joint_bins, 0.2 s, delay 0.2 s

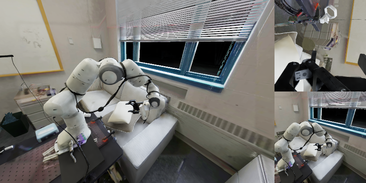R joints -42 41 14 -99 19 72 -67, 391 -92 491, -56 77 -32, -16 28 95, 75. Camera -26 -617 996, 65 62 -44, 71 -70 4

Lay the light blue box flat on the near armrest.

141 115 145 119 131 131 116 220
